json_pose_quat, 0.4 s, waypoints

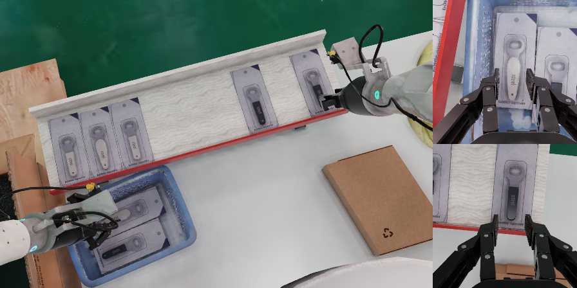R 552 -276 170, 38 6 -92, 10 -99 -2, 34. L 444 253 86, 16 -42 -89, -98 -20 -8, 34. Camera 226 73 1201, 27 -7 -96, -27 -96 0
{"right": {"position": [0.552, -0.276, 0.170], "rotation": [0.020, -0.979, -0.047, -0.197], "gripper": 0.034}, "left": {"position": [0.444, 0.253, 0.086], "rotation": [0.111, 0.749, -0.622, 0.201], "gripper": 0.034}}

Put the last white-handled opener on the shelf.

{"right": {"rotation": [0.020, -0.979, -0.048, -0.196]}, "left": {"position": [0.445, 0.251, 0.034], "rotation": [0.111, 0.734, -0.640, 0.198]}}
